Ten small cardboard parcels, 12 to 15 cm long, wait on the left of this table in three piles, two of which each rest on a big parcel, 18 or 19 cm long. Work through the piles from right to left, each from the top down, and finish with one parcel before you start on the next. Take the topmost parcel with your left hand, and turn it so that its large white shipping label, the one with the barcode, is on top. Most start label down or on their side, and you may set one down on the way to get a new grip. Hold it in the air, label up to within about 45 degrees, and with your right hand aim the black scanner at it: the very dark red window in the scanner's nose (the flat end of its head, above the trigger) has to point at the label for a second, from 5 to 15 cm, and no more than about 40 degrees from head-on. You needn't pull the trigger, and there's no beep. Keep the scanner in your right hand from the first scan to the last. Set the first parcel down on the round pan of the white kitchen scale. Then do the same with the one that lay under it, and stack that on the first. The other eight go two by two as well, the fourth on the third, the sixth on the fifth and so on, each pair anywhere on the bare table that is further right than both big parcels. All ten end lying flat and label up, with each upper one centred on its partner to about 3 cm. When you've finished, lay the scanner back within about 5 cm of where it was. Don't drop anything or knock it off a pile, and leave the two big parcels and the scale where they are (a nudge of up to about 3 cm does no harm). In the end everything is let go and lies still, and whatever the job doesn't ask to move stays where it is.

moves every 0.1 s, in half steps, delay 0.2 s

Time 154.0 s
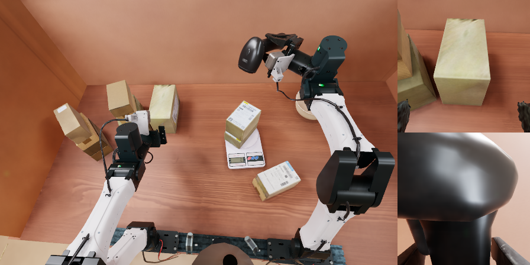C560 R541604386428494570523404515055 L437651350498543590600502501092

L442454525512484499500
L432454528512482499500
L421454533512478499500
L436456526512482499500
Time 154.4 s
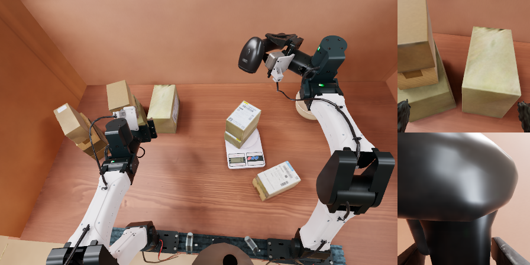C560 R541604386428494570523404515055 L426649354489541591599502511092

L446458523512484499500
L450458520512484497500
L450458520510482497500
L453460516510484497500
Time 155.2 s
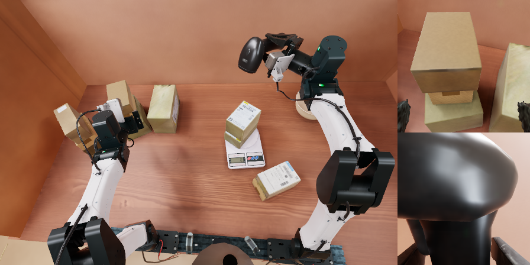C560 R541604386428494570523404516055 L415648359478539589597502523092

L467462509510488497500
L467464511510488497500
L473464508510490497500
L478466506508492497500
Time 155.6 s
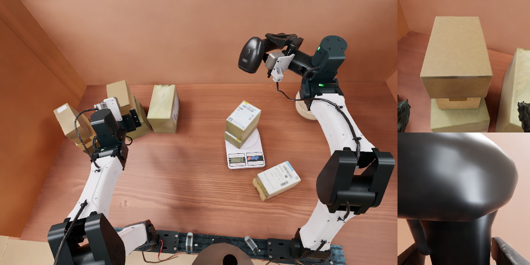C560 R541604386428494570523404516055 L412647360475538589596502527092

L482466506508494497500
L482466504510494497500
L482470504508494497500
L484472503508494497500
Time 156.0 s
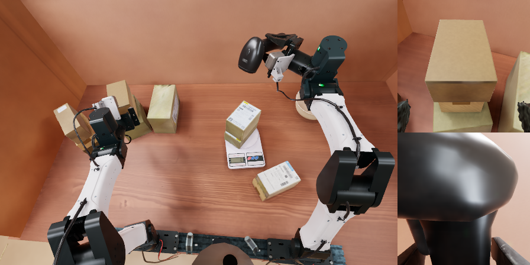C560 R541604386428494570523404516055 L411646360474537589596502528092

L490474503506496497500
L494484501
L496492500
hold
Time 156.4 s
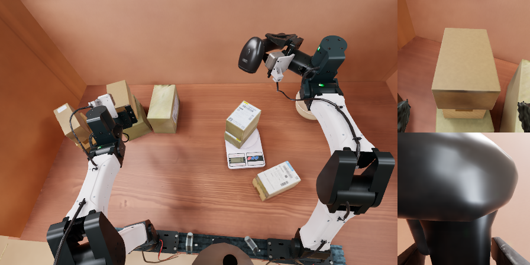C560 R541604386428494570523404516055 L409643361472535589595500530092

hold
hold
hold
L494500523
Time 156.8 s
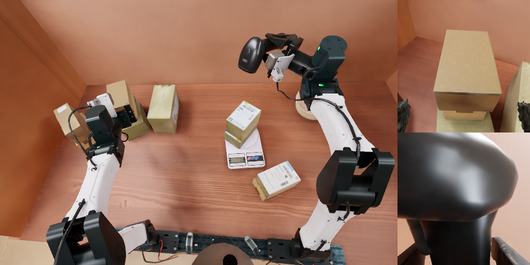C560 R541604386428494570523404516055 L409642361472535589595500530092

L488500545502500502500
L483506564
L483508564
L485506558
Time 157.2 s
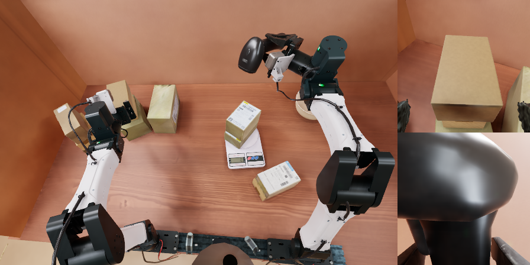C560 R541604386428494570523404516055 L407643368472535589595500530092

L489500539
L493502531
L492506529504500502500
L492508529
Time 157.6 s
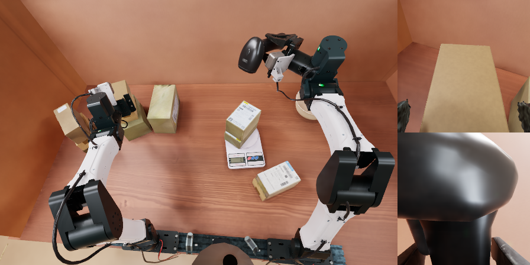C560 R541604386428494570523404516055 L406643375472535589595500530092

L494514525
L494510521
L494506521
L496506518502500504500
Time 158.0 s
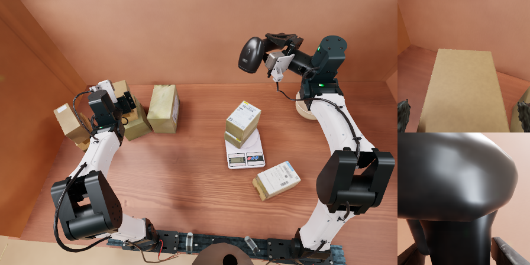C560 R541604386428494570523404516055 L405645379472534590595500530092

L496508518
L495508516
L499506510
L501502506
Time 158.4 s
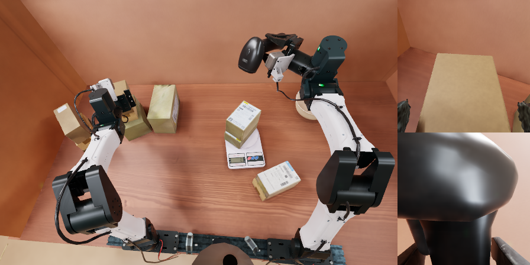C560 R541604386428494570523404516055 L404645381471533590595500531092

L500502504
L500502504
L500502504
L500504504
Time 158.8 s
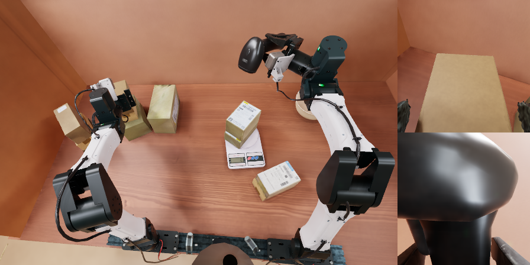C560 R541604386428494570523404516055 L404645382471533590595500531092

L502504502
hold
hold
hold
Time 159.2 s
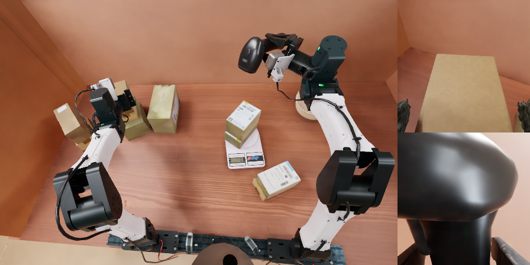C560 R541604386428494570523404516055 L403646382471533590595500531092

L502502500
L502504500
L502508500
L502510498
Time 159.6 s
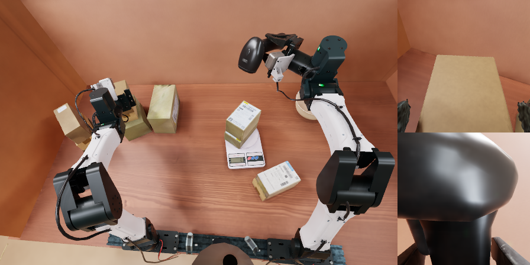C560 R541604386428494570523404516055 L403645382471532590595501531092

L502518498
L502526498
L502534496494502499500
L501542494492500499500
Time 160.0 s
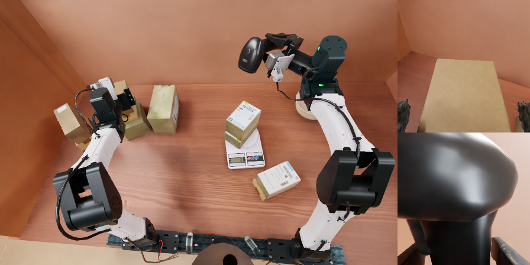C560 R541604386428494570523404516055 L403644383471530591595501531092

L503544492492500499500
L503542492492500497500
L503540490492500497500
L503534490492502497500
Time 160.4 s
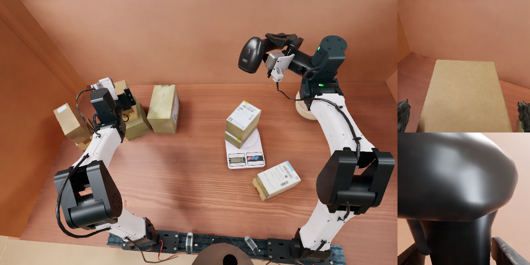C560 R541604386428494570523404516055 L403646383471530591595501531092

L503534490494502497500
L503532490494500497500
L503532490492500497500
L503524494494500499500
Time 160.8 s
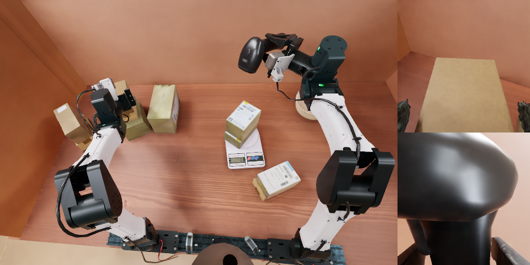C560 R541604386428494570523404516055 L403648383471531590595501531092

L504516496
L502512498
L502506500
hold
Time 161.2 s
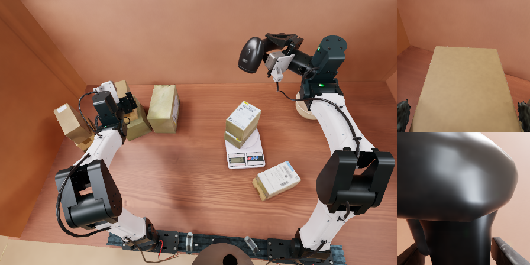C560 R541604386428494570523404516055 L403650382471533590595501531092

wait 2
L500530500
L500560500498502500500
L502560498
L502538498494502499500
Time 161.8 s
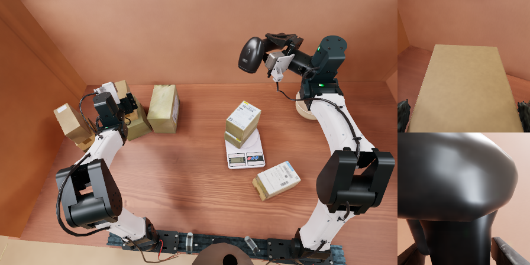C560 R541604386428494570523404516055 L403656382471533590595501531092

hold
L500486502
L500486502
L500486502
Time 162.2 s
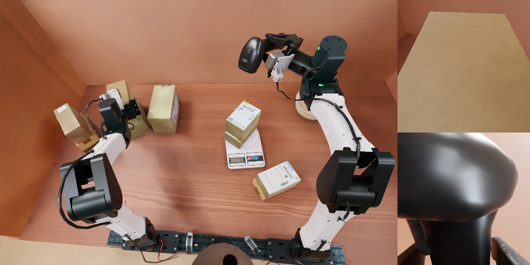C560 R541604386428494570523404516055 L403660381471536589595502530092

L500488502
L500488502
L500490502
L500490502502500502473
L500490502502500502473
